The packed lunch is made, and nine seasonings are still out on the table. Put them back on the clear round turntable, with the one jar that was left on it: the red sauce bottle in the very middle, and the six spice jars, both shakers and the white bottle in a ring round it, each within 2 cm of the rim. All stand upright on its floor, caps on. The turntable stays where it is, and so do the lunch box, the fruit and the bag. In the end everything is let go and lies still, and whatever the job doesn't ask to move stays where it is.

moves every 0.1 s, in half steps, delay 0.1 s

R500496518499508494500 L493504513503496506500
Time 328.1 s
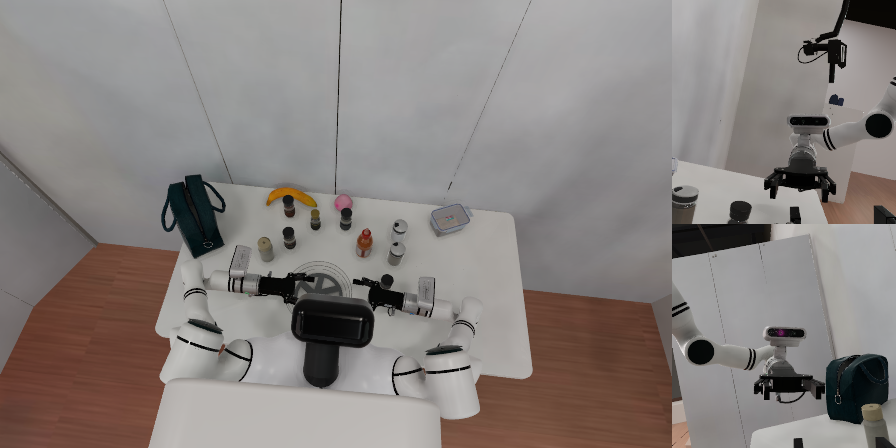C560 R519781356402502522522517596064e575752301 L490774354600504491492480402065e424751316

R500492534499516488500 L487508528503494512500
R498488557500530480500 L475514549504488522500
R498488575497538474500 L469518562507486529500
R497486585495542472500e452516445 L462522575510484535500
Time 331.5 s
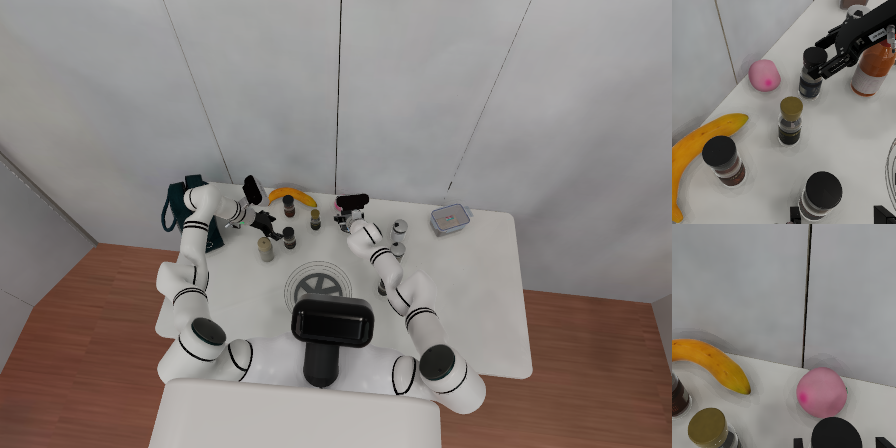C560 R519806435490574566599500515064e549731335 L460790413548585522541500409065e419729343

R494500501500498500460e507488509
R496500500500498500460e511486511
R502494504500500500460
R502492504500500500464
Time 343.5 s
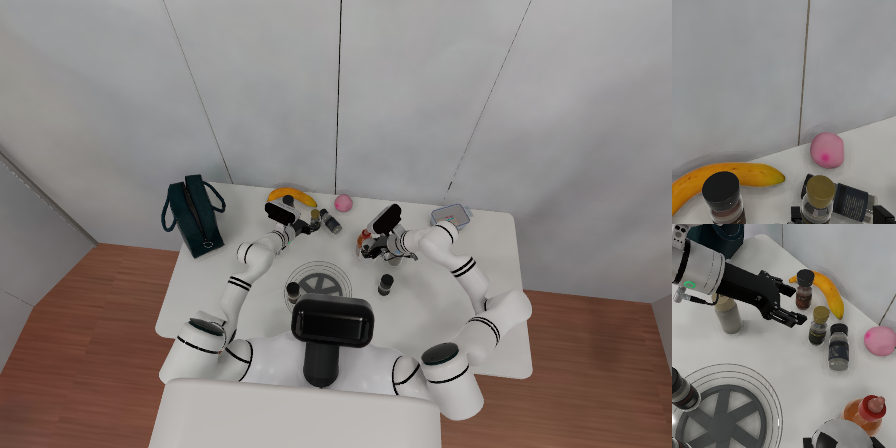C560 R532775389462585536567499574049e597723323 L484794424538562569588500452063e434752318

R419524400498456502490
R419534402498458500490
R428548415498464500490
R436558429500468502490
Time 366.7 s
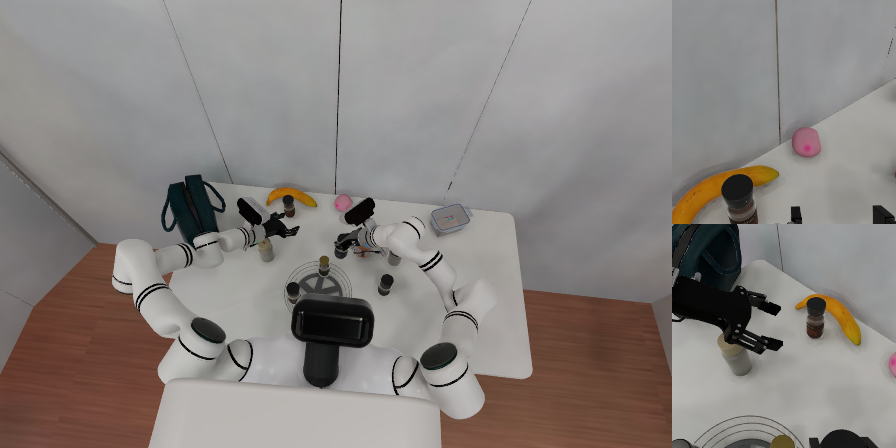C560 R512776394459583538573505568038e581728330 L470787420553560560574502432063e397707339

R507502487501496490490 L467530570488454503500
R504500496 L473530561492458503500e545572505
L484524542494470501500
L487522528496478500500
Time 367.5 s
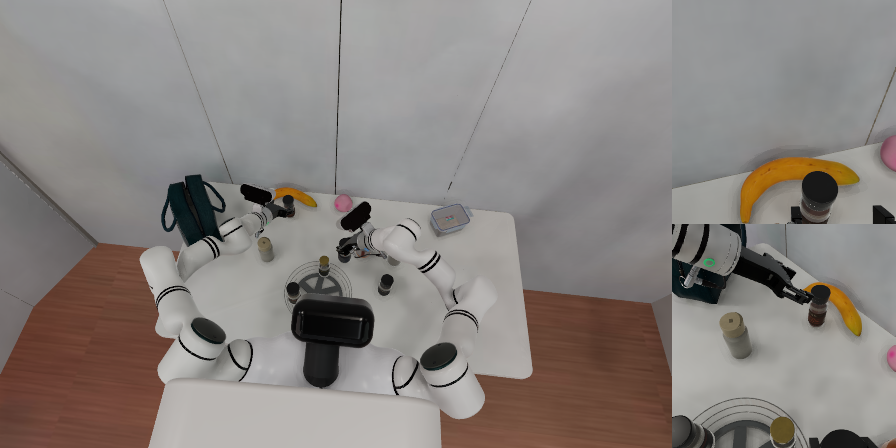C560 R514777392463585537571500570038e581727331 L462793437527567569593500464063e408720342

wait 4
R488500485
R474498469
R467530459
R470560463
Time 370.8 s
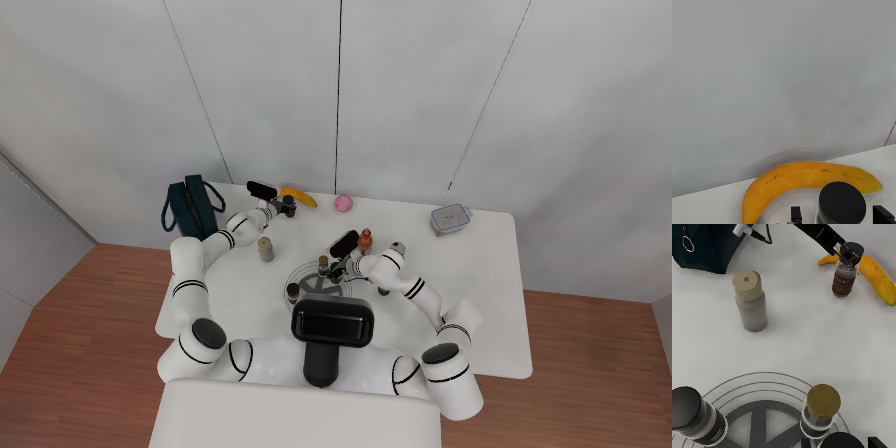C560 R507797383463585537571500570052e578740321 L464803447525567569593502464063e421721348

R540446512500510500500 L520512516499496494500
R577464522500518498512 L512514503498496496500
R601482523498524496512 L510510497
R624500527495530494508 L508502499500500498460
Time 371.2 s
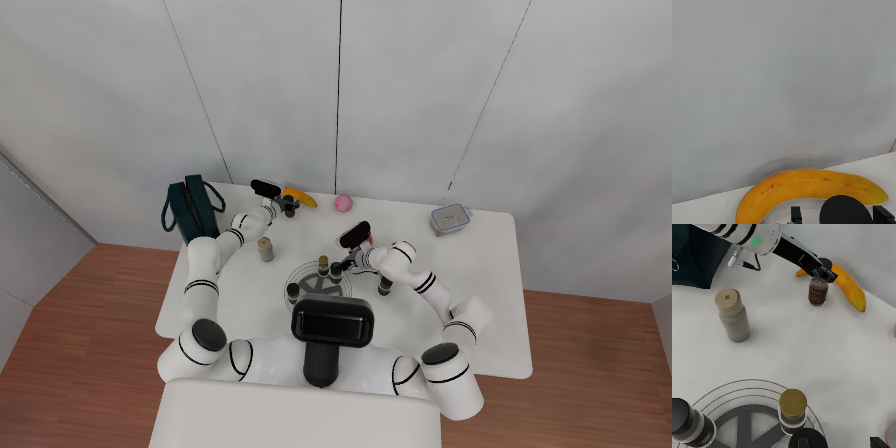C560 R517789386467585540577500564059e582737322 L466805450525567570594501465063e429724350

R626504526496532496500 L504502500500500498460
R630508526496534496500 L502500498500500498460
R630508526496532496500 L500498496498500498463
R615506524496528496500 L500472498500500500463
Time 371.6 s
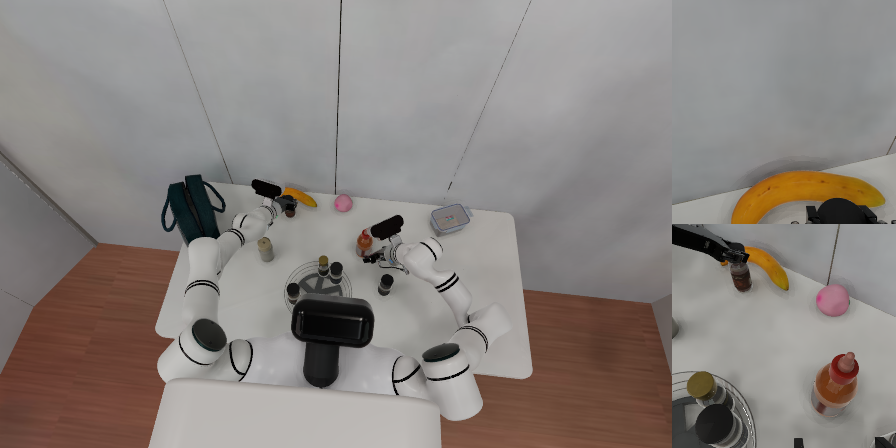C560 R541790391478588543589500545063e590735317 L467805450526567570594500465038e429723350

R603504523496526498500e515498486 L500444500500500500463
R574502518498518500500e505502491 L495424507505506508490
R553504510498514498500 L491422507503502506490
R525500505500506500500 L492454505
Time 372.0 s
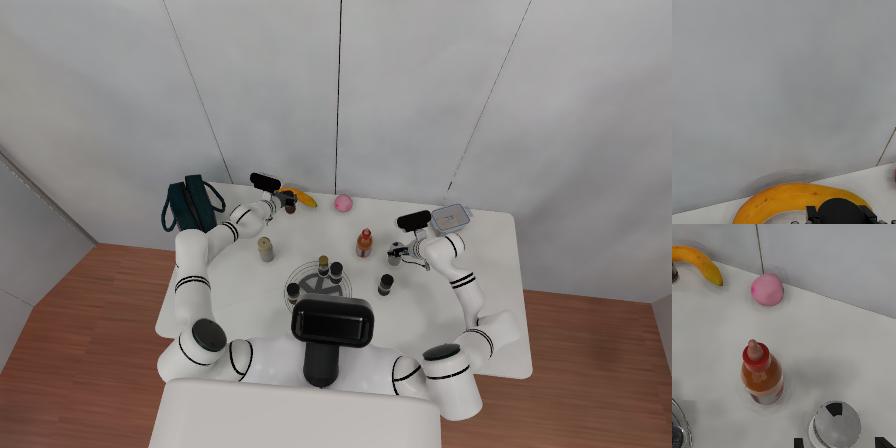C560 R559791395486589543595500531063e594734315 L467795449526567569594499465038e423716351

R513496505 L496482504
R504496502
R502496502
R502496504
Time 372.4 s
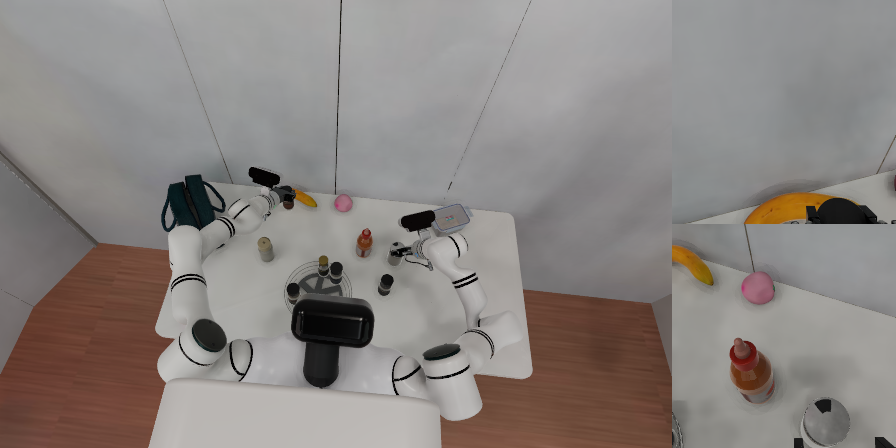C560 R562791395486589543596500529063e594734314 L467791450526567570594501465038e421713352

R502496504
R500496502
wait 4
L506490481500504498490
L512482462500508498490
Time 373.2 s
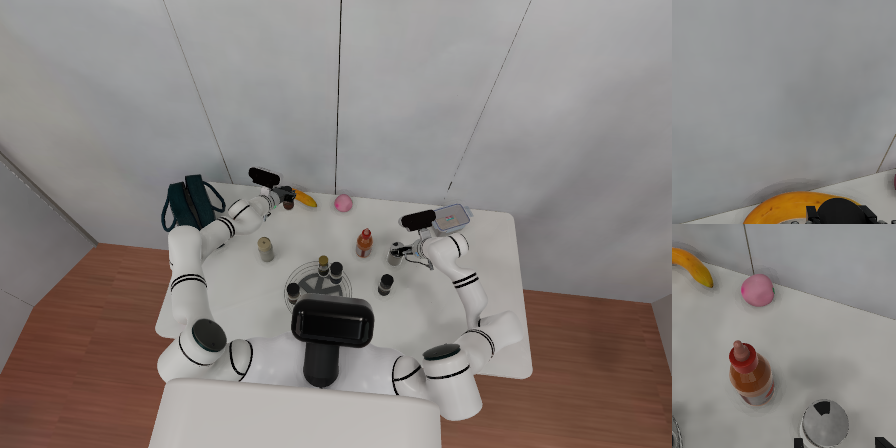C560 R562791395486589544596500529063e594734314 L467791449527567569593500464038e419713351

L517480434502518502490
L520486409502524504490
L526494390500526502490
L526498387500526502490
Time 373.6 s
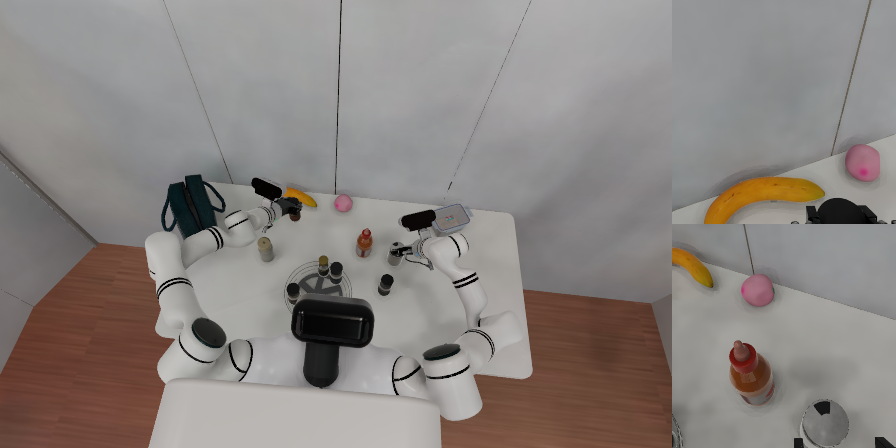C560 R562791395486589544596500529063e594734314 L474787433537567565587499451038e409713346

L527502382500528502490e446524448
L529502382500528502490e454526447
L528506386498524500490
L529504394500524500490
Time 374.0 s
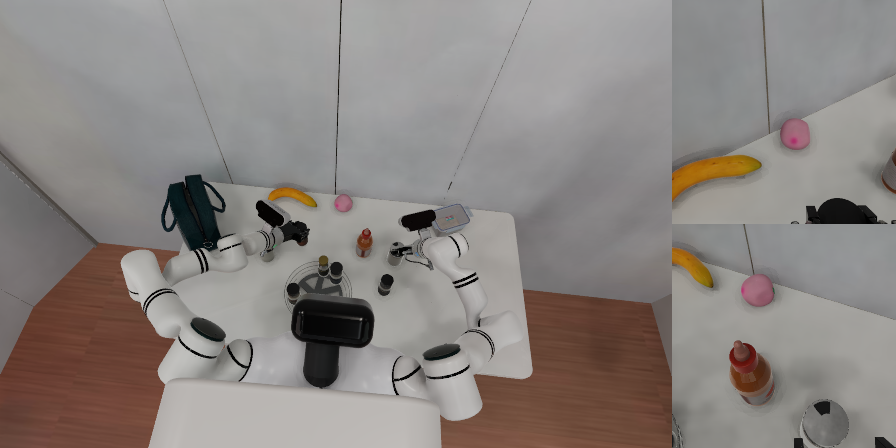C560 R562791395486589544596500529063e594734314 L482787409549567556576500435038e399716336

L524512407500522500490
L521522417500520500490
L512540446500512502490
L509552471500506500490
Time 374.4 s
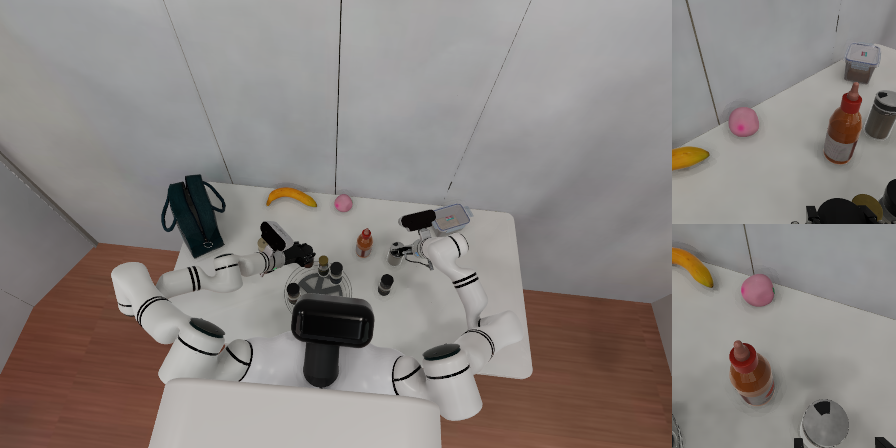C560 R562791395486589544596500529063e594734314 L487790391556567549565500424038e395719330

L505552487
L503544494
L504530498
L502522498
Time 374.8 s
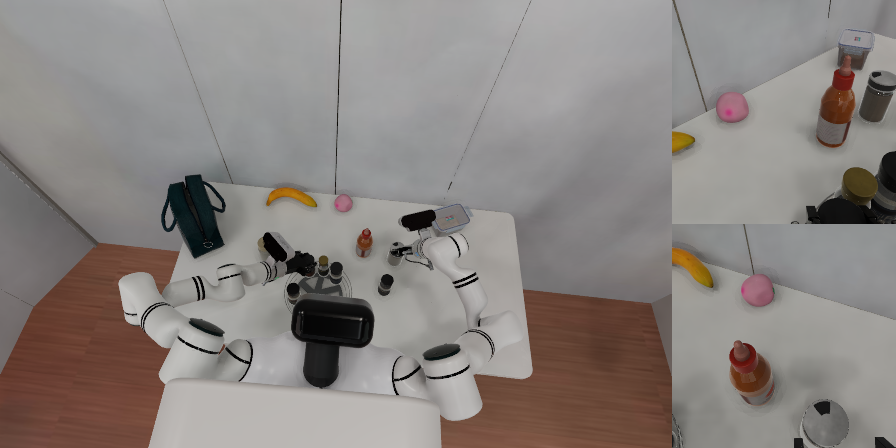C560 R562791395486589544596500529063e594734314 L487799389557567548564500423038e396725327

L502510498
L502504498
hold
L498504498
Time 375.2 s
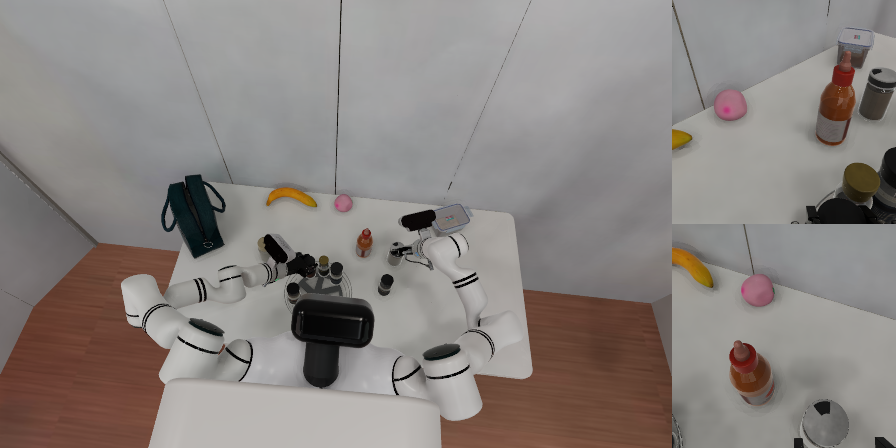C560 R562791395486589544596500529063e594734314 L488801389558566548564500423038e397726327

L498504498
L498504498
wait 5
R499518508 L498502500498500502515
R496534517 L498502500498500502515
R488552523 L498492500500500500514
R485558528 L504474504
R486554524 L504458502
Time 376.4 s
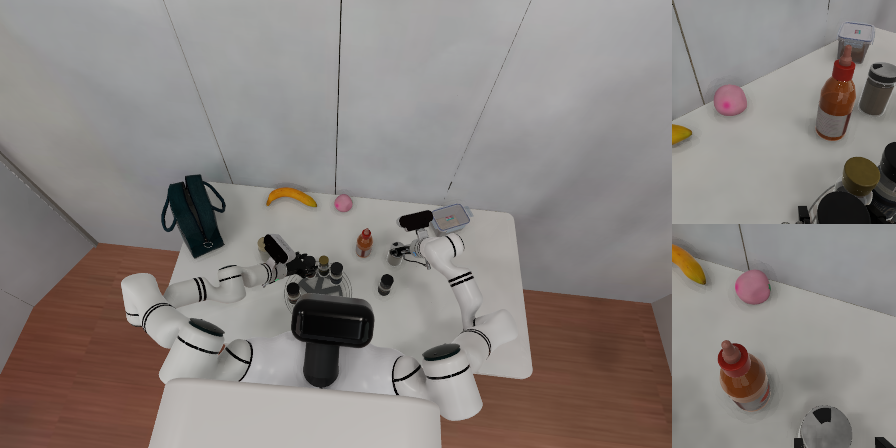C560 R562798399487589544596500529063e591736315 L487801388557567547564500423052e397725327

R486548522 L502448504
R490534517 L491442509498498502500
R491524511 L477446513497496506500
R492512505 L448460522491492513500
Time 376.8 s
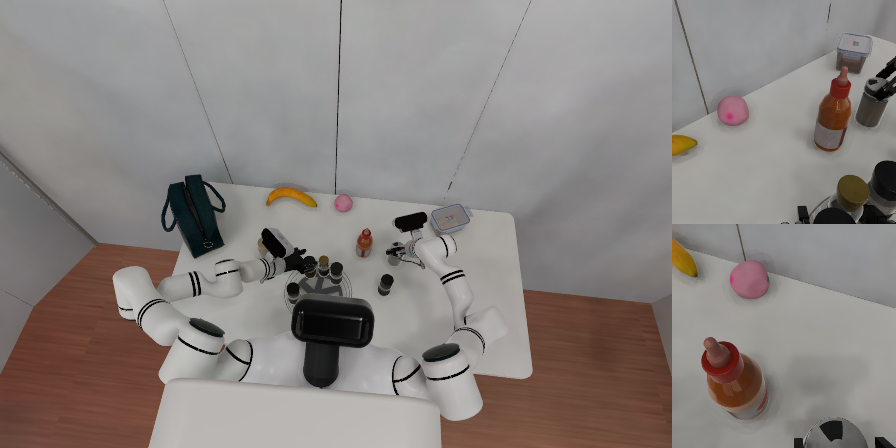C560 R560806403487589544596500529063e588737317 L486792389556568547565499424052e394718330

R494506501 L426472526486488518500
R496502500500500498460 L407484532484486522512e492416523
R498502500500500498460 L401490535482484522512e498426518
R496500498498498500460 L401496533478480521508
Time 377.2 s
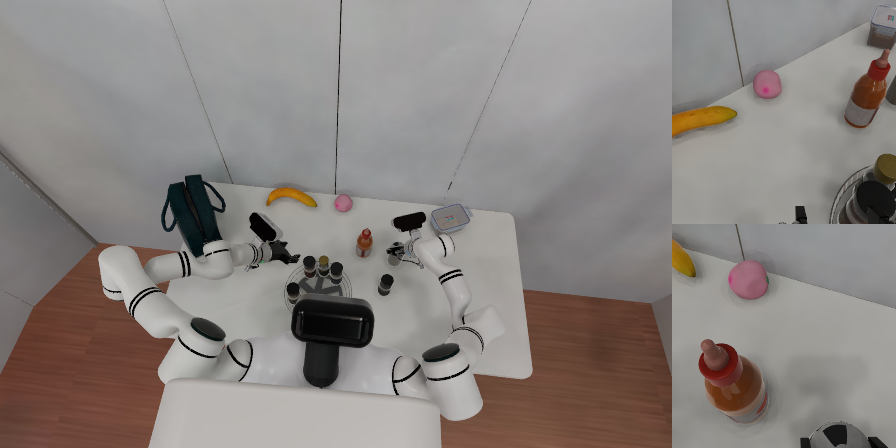C560 R560807404487589544596500528053e587737318 L473789392545578544570500428056e392705334

R498498498498498500460 L407494534480482518500
R500478498500500500460 L421492531482486516500
R502460500500502500460 L434494523483486512500
R500434504 L456494517489490507500e507496507
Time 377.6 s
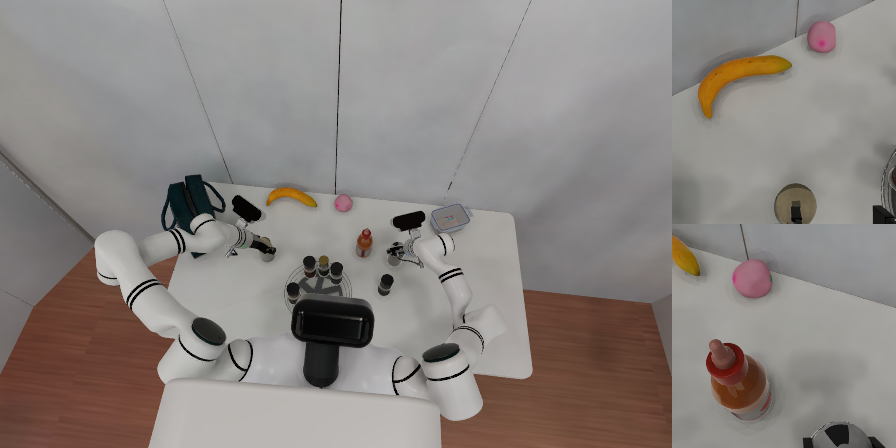C560 R559805403487589543596500529049e587736319 L451790399526590534579500438063e394693338

R502420504 L469494513492494505500
R501410506 L489496505
R504412504e506472521
R502426504e502476520 L508494503
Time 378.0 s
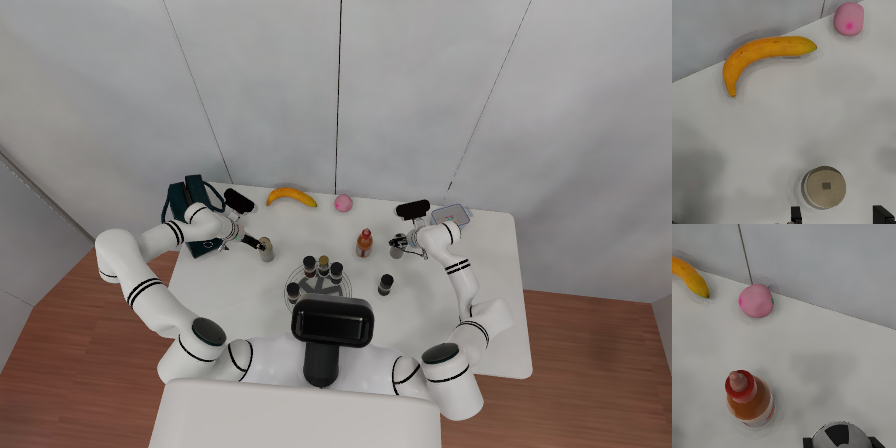C560 R559791403487589543596501528049e590732321 L444790400521593531582500442063e395693338

R500442502 L508494503
R500470500 L508494503
R500486504 L506498501
hold
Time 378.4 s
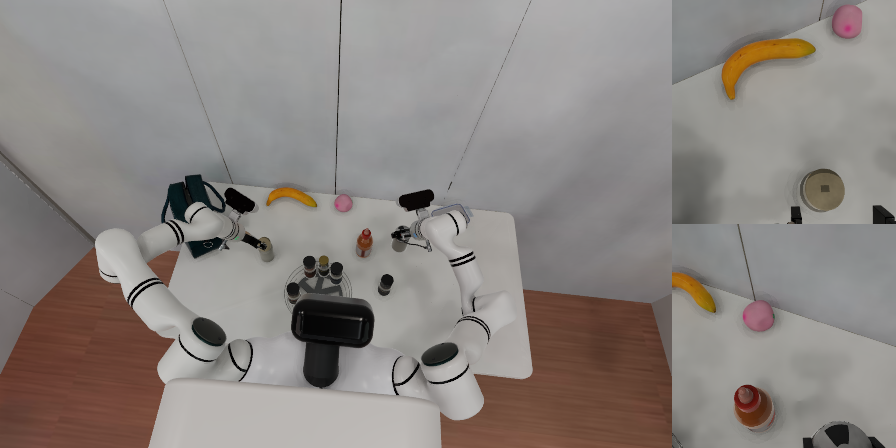C560 R559780404487589543596500529049e590727325 L445789401522593531581500442063e395693339

hold
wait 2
R495488487
R489476473
R473482441
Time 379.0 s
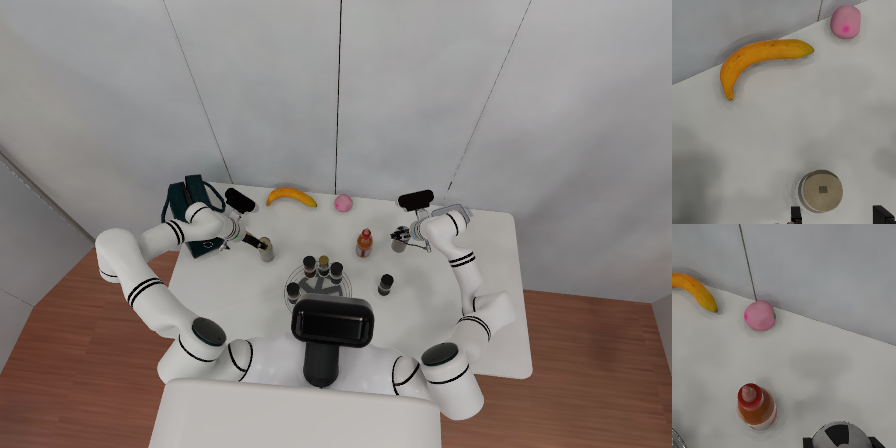C560 R558778402487589543596500528049e591728324 L445789401522593531581500442063e395693339

R462494414
R441506398
R427506399
R406504416
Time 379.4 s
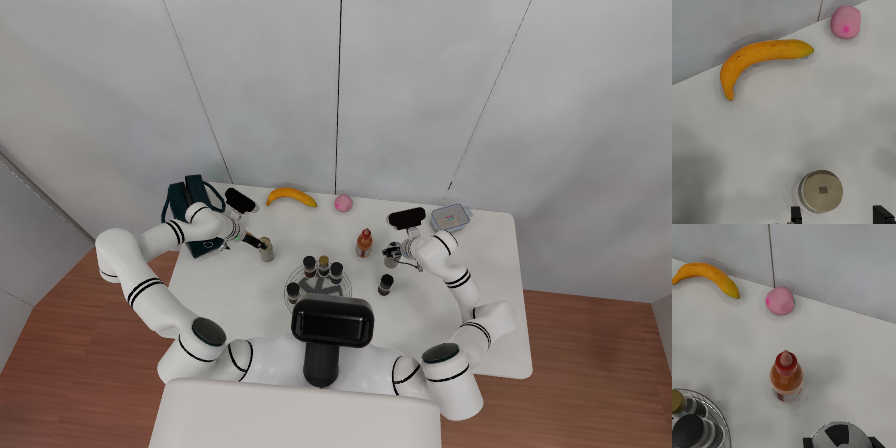C560 R549776385488589544596500527049e590732321 L445789401522593531581500442063e395693339

R396502431
R378498455
R372498468
R387522482
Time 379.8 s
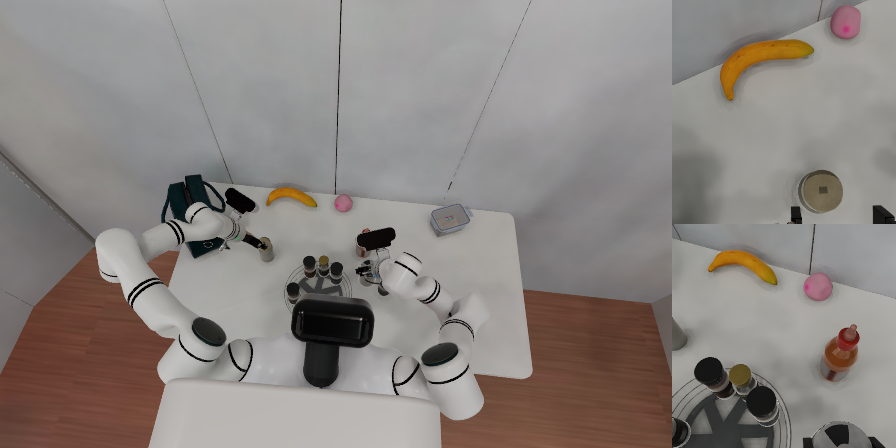C560 R528777372488589543596500527049e578737325 L445789401522593531581500442063e395693339

R406548488
R443568496e489512491
R468576498e515510486
R496574502
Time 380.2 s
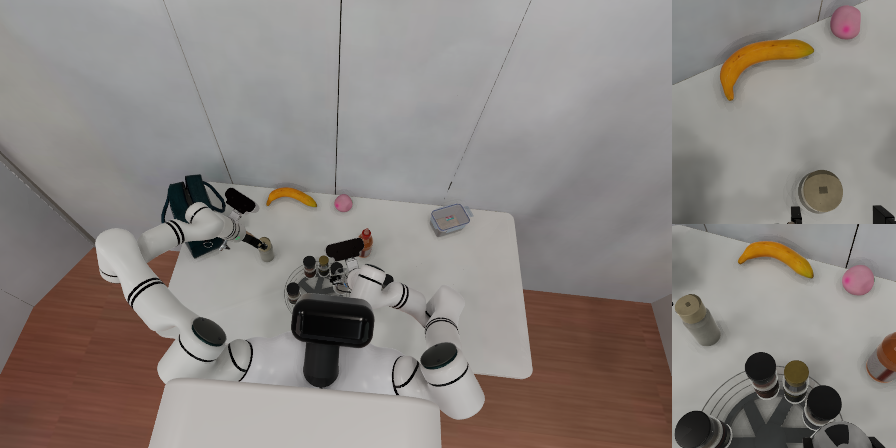C560 R512785370487589543596500529049e567739327 L445789401522593531581500442063e395693339

R500566502
R500552502
R498542498e518496498
R498528500e517486510
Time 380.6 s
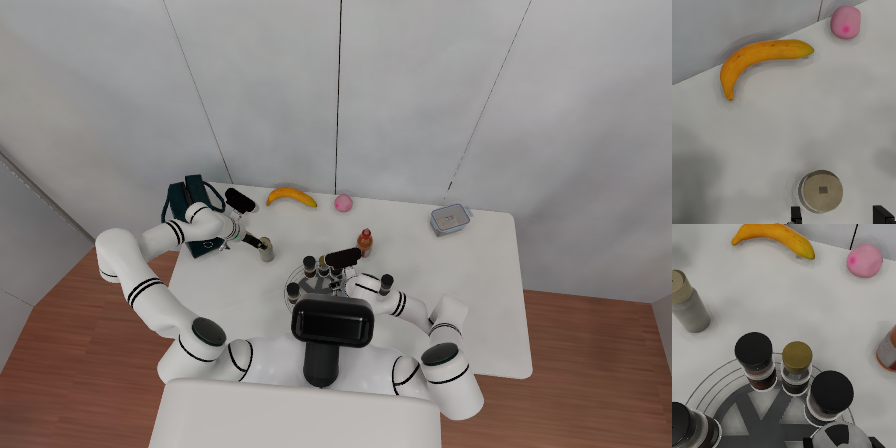C560 R512800370487589543596500528049e571742322 L445789401522593531581500442063e395693339

R500518502
R500508504
hold
hold
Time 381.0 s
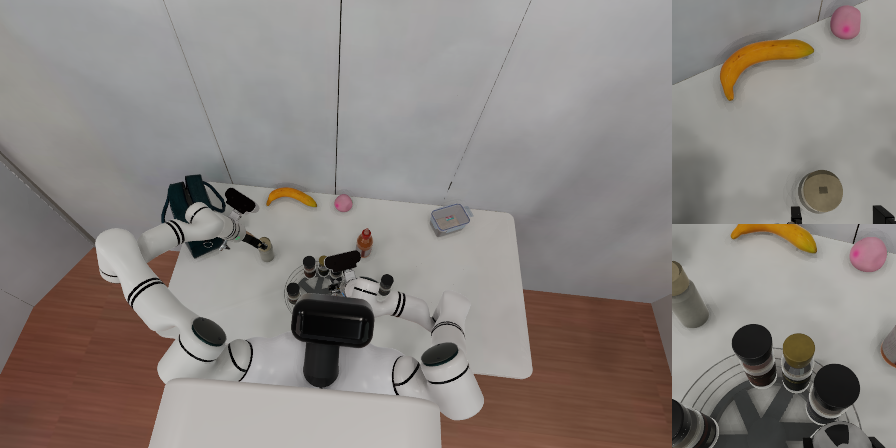C560 R512803371487589543596500528049e572740323 L445789401522593531581500442063e395693339

hold
hold
R500502498500498500516 L503516506
R500502498500498500516 L507534511
R500492498500500500514 L512552515
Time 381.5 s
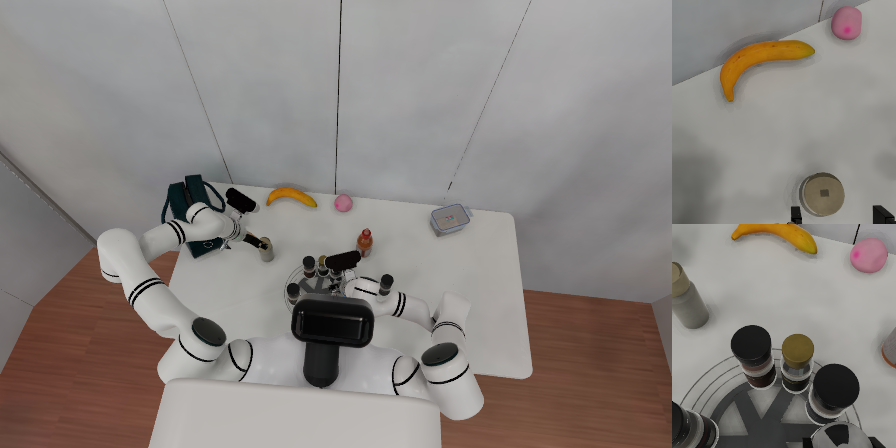C560 R512803371487589543596500529055e573740324 L446791402522592531581500442063e396694339

R500480500e502480522 L516560516
R498464502e501474528 L516558514
R502452504 L515550512
R518446502504490500500 L511536509
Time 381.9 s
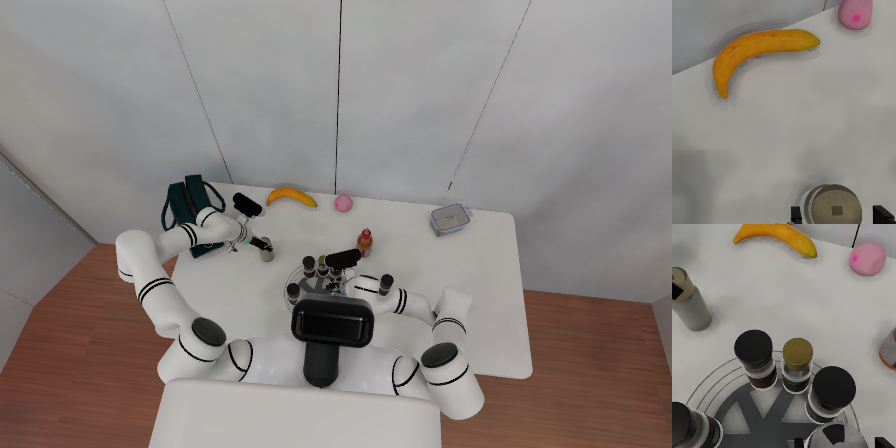C560 R512798370487589543596500529063e574737326 L448802405522592531581500442063e400702343

R536448500504482500500 L507524505
R571466502506472501500 L502514504
R591484502508462503500 L500508502
R613502500508460503500 L500502500498500502460
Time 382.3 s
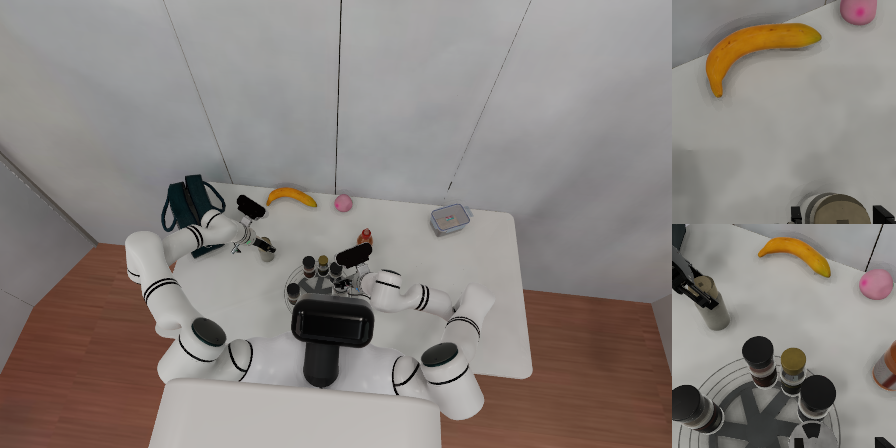C560 R519789370477587543589500546063e587731323 L450806406522592531581500442063e402706344

R615506500509458505500e632438379 L496500500498500502460
R617508499507458507500e602424386 L498498500500500500460
R610508498505462508500 L498496498500500500460
R575502504503482506500 L498496498500500500460
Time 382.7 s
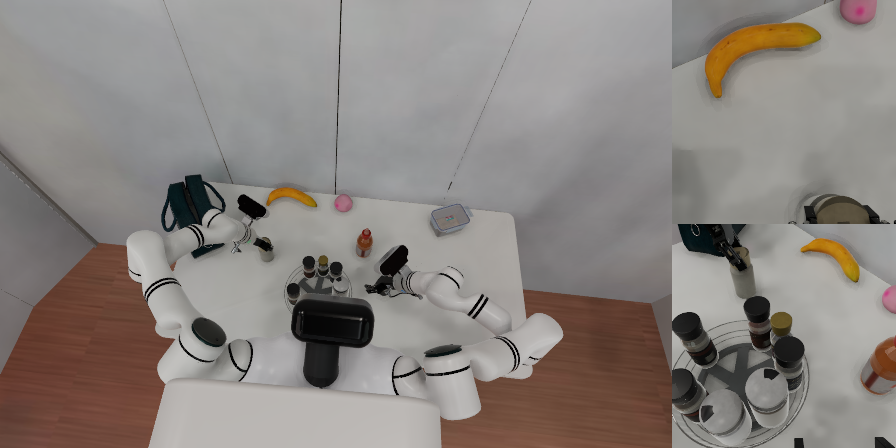C560 R539791369459583537566499575063e610719304 L450806406522593530581500441041e403705344

R563500503501486506500 L496480500500500500460
R562500499505470508500 L498464500
R565502503501478508500 L496442504
R542502497499486506500 L498430504
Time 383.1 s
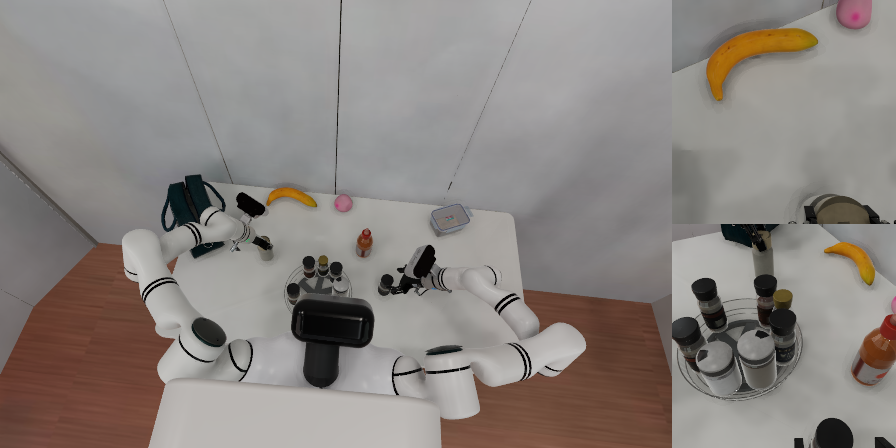C560 R552791370451581532552497585063e615712297 L450803406522593530581500441041e402703344

R516500496498492504500 L496432504
L496444502e491478495
R496498498 L496470502e496494496
R496498500 L496492500
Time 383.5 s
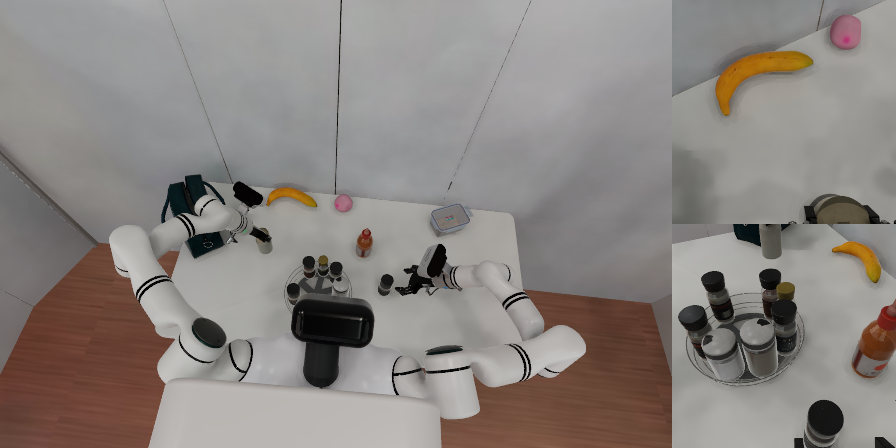C560 R558792369447580528547500588063e615713297 L450789407523592531581500441041e400696343

R496498500 L494502497
hold
hold
hold
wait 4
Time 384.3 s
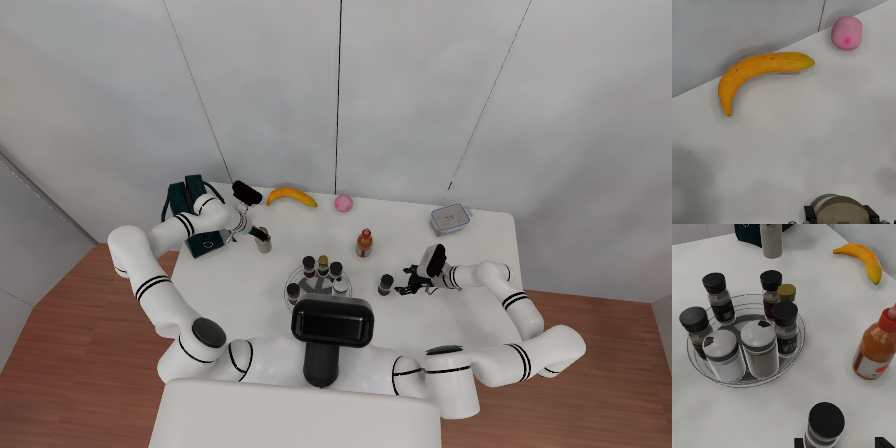C560 R557791369447580528547500588063e615713297 L449789406522593531581500441041e399696343

L510496481
L522492461
L543494433
L555496416
L575498415
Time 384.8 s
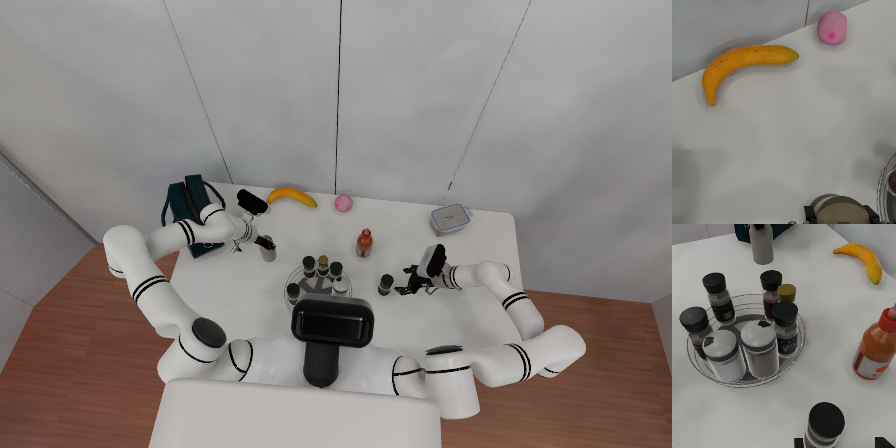C560 R557791369447580528547500588063e615713297 L456788396522593530582499443041e399694342

L585496428
L590504442
L587510450e556554536
L559532471e545564521
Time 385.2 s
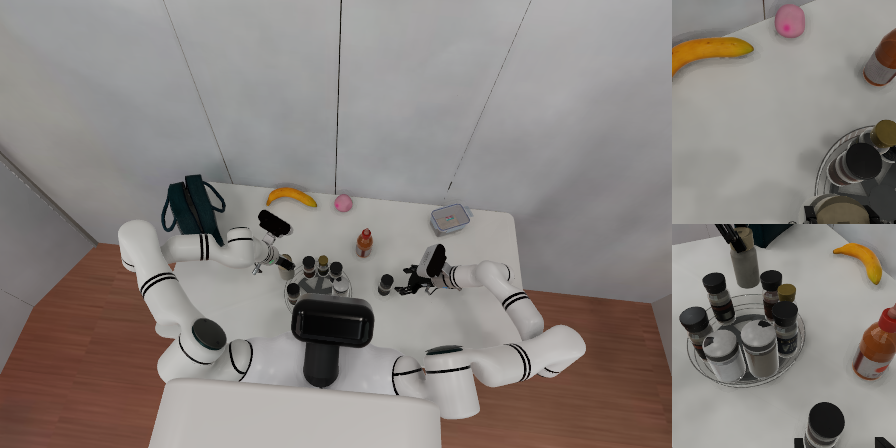C560 R557791369447580528547500588063e615713297 L471789382521593531582500443041e404697346

L538554482
L511558491
L510546495
L506530499
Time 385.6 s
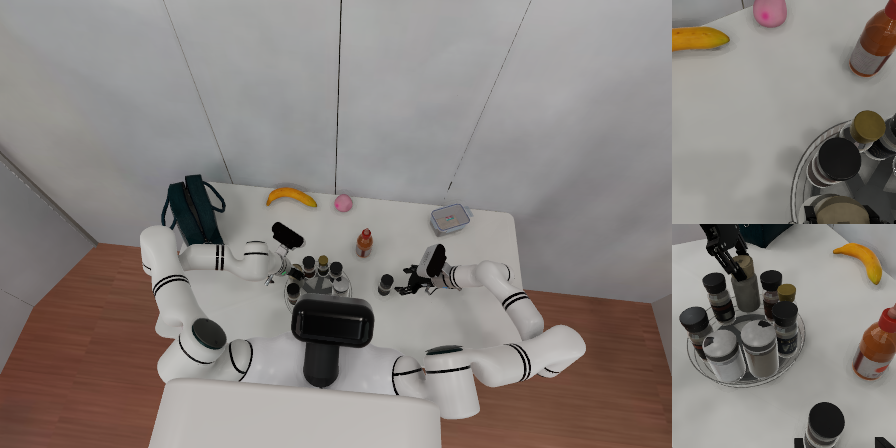C560 R557791369447580528547500588063e615713297 L477798379522593530581500441041e409707348

L504522498
L504510500
L502504500
hold
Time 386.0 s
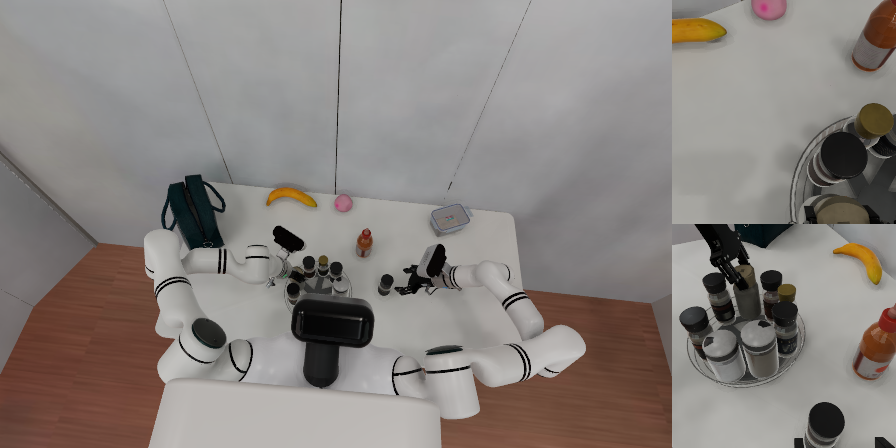C560 R557791369447580528547500588063e615713297 L477801378522593530581500442041e409710347

hold
R490514505 L502500500500500500515
R481530510 L502500500500500500515
R469546515 L502492500500500500513
R464552520 L500482502
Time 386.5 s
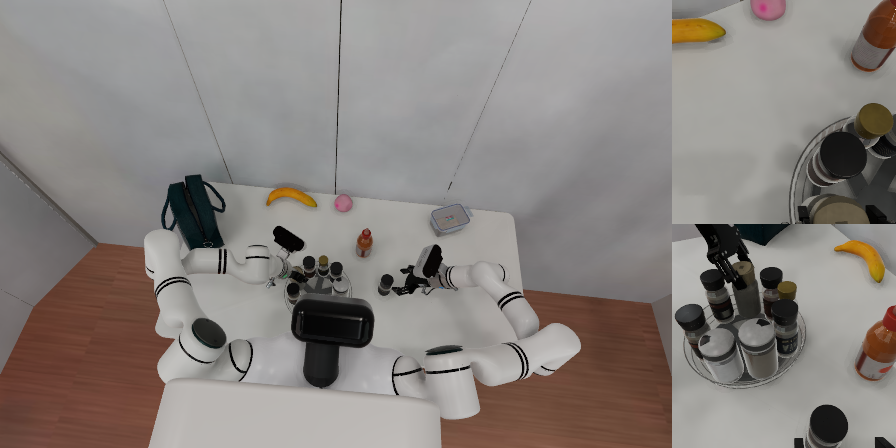C560 R556794370447580528547500588063e614715298 L478802378522593530581500441052e409710347

R464548518 L502464502
R468540516 L500452502
R477528511 L515442510502502500500
R485520508 L528440519502504500500
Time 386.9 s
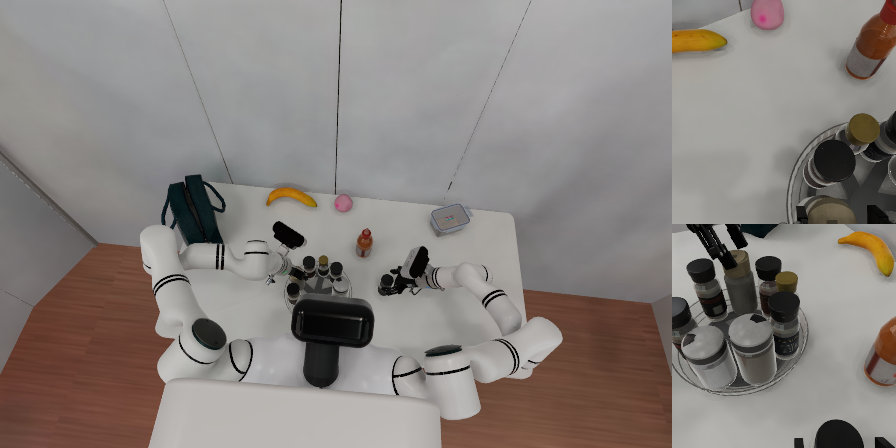C560 R549804374447580528547500588063e609722303 L478794379522593530581500441055e410706349

R494512505 L562450537506512497509
R498506502 L584466553508516495509e551506525
R500504502502500500460 L607476557509520491506e563522523
R500502500502500500460 L611486554507520491500
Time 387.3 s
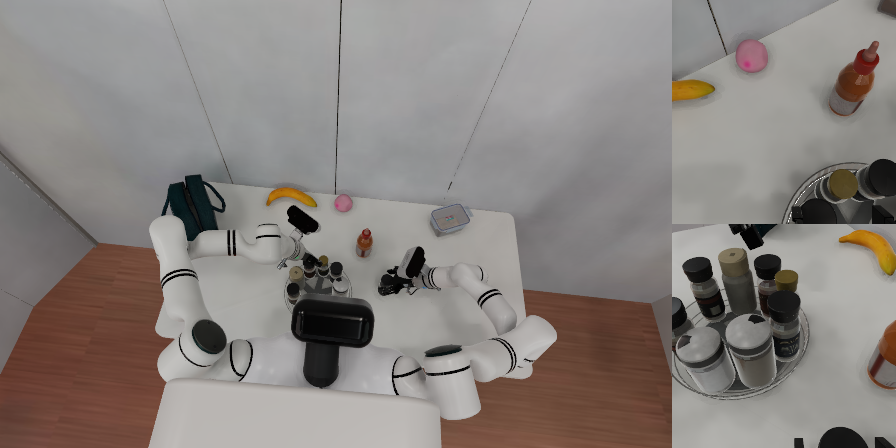C560 R547806375447580528547500588058e608724304 L491786388527591532576501434062e418703353

R502500498500500500460 L615486554507522491500
R502496498500500500463 L617484556507522489500
R502476500500500500463 L606486549505520489500
R502458500500502500463 L595488542503516492500
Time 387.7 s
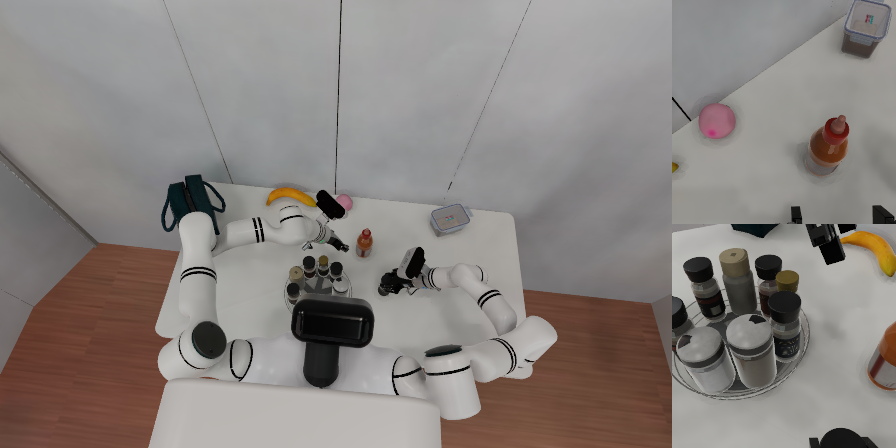C560 R547805374447580528547500588038e608723304 L512783400537587533565501424063e432705357

R504430504 L574490528501512494500
R504414504 L556492518501508494500e546514497
R505406506 L529496507e524512497
R504408502 L510500499
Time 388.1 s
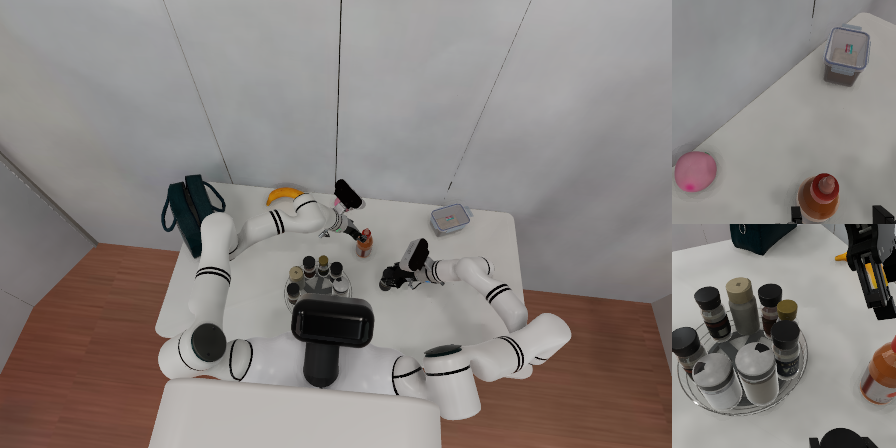C560 R547791374447580529548501588038e612716304 L525781406543585531559500419063e442707357

R506424501
R506438501e506474501
R504468500e502490500
R500490502
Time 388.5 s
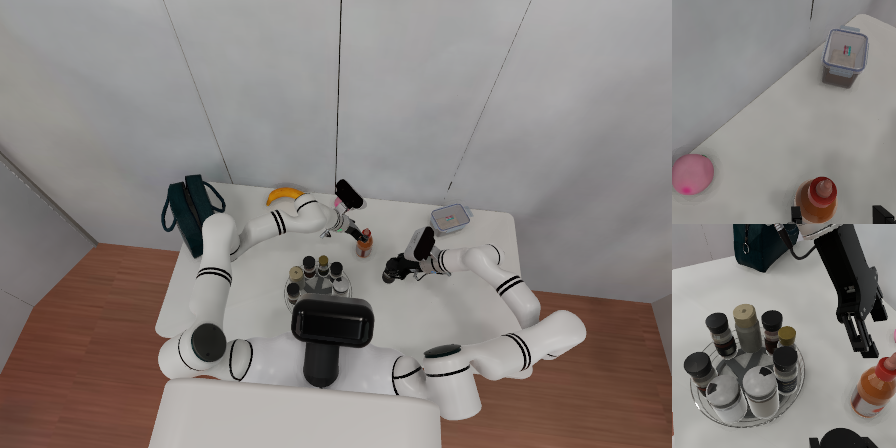C560 R547777375447580529548500588038e614708304 L525781406543585531559500419063e443707357

hold
hold
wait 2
R502478500
R500456500
